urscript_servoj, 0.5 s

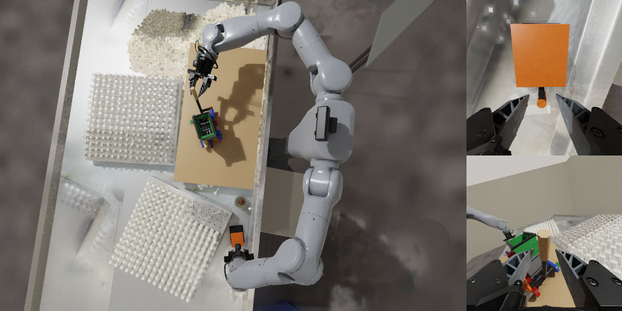R joints 0 -35 -19 -68 99 4 62, 533 -141 244, 26 95 -15, 90 -30 -33, 39. L joints -54 -36 121 -77 -45 -22 -40, 263 593 30, 0 -1 -100, -98 -20 0, 47. Camera 334 175 1167, 1 -7 -100, -99 -10 0
servoj([0.0039, -0.6065, -0.3322, -1.1824, 1.7257, 0.0708, 1.0870]) # right
rq_move(135) # right
servoj([-0.9480, -0.6233, 2.1188, -1.3480, -0.7851, -0.3864, -0.7011]) # left
rq_move(110) # left

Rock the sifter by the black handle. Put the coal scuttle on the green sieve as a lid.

servoj([0.0020, -0.6139, -0.3310, -1.1826, 1.7275, 0.0701, 1.0841]) # right
rq_move(150) # right
servoj([-0.9394, -0.6190, 2.1134, -1.3467, -0.7835, -0.3839, -0.6971]) # left
rq_move(125) # left
